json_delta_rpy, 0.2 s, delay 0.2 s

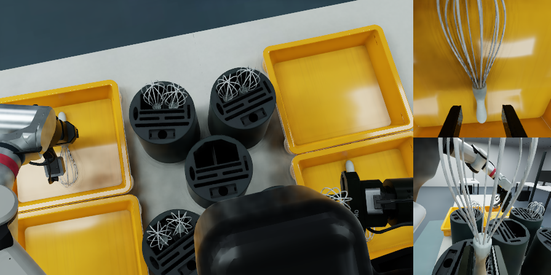R 153 -178 314, 17 98 -9, 99 -17 1, 13. L 465 361 59, 10 5 -99, 3 100 5, 42. Camera 146 41 1097, 23 -5 -97, -21 -98 0

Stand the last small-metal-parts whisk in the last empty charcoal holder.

{"right": {"position": {"x": 0.8, "y": 1.1, "z": -10.9}, "grip": 0.00}, "left": {"position": {"x": 0.0, "y": -0.1, "z": -6.1}, "grip": 0.64}}
